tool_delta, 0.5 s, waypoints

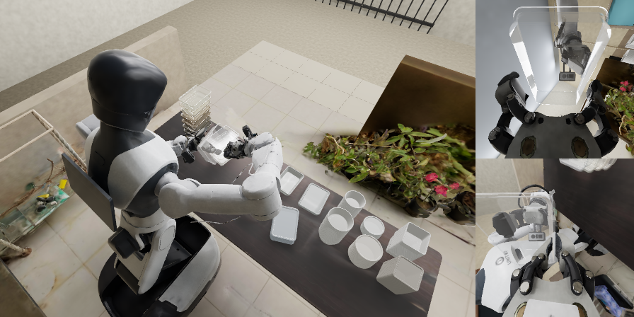R -59 915 718, -72 58 39, 51 82 -27, 5. L -113 884 747, 72 -58 -39, 51 81 -28, 120. Camera 1263, 0 80 59, 100 0 0

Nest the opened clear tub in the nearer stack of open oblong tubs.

R500500449500500500495 L500501500500500500501
